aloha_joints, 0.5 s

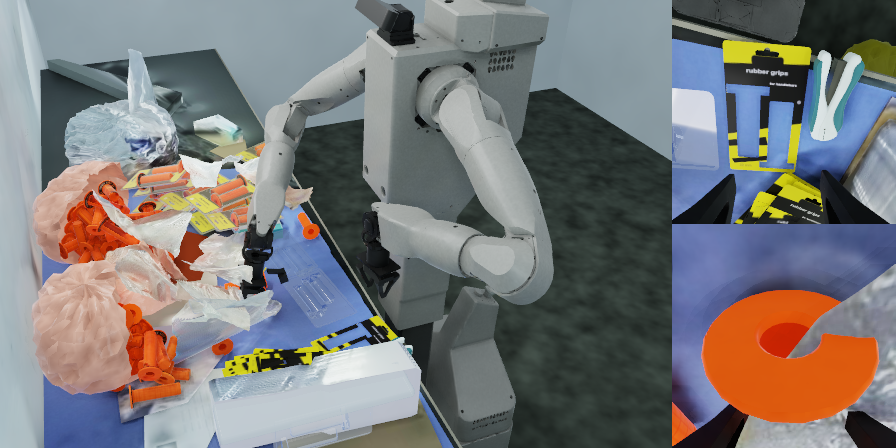R joints -45 -34 87 90 60 16 61, 504 -44 25, 23 4 -97, 7 100 6, 48. L joints 35 74 -84 -142 -48 -1 75, 211 209 186, 0 0 -100, -25 97 0, 53. Torso joints -170. Base. Head 0 66. Camera 765 1451 1316, -28 -78 -56, -94 34 0
[0.613, 1.286, -1.468, -2.471, -0.842, -0.023, 1.301, 0.58, -0.792, -0.591, 1.510, 1.577, 1.048, 0.279, 1.058, 0.53, -0.170, 0.000, 0.000, 0.000, 0.000, 1.153]

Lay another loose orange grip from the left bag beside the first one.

[0.613, 1.286, -1.468, -2.471, -0.842, -0.023, 1.301, 0.60, -0.808, -0.724, 1.478, 1.874, 0.980, 0.230, 1.209, 0.65, -0.170, 0.000, 0.000, 0.000, 0.000, 1.153]
